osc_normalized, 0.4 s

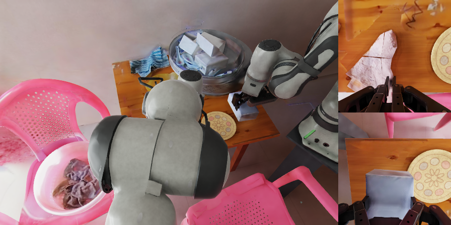R 278 -311 80, 0 0 -100, 45 89 0, 76. L 359 -11 61, 0 1 -100, -47 -88 -1, 9. Camera -9 397 947, 45 -40 -80, -66 -75 0

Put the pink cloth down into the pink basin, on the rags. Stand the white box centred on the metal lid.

[0.140, 0.622, -0.013, 0.002, 0.001, -0.002, 0.19, 0.062, 0.131, 0.619, 0.000, 0.000, 0.000, 0.99]
